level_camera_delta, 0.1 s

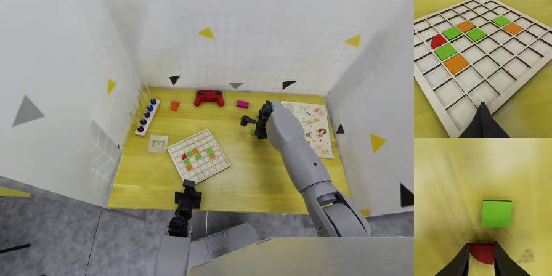R 245 867 435, 1 100 0, 32 0 95, 24. L -66 864 202, 18 51 84, 98 1 -21, 0. Base. Head -17 64. Camera 886, -1 90 44, 100 1 0

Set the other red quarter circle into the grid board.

R483489495500487500498 L500502497497500501500 B500500500 E500500
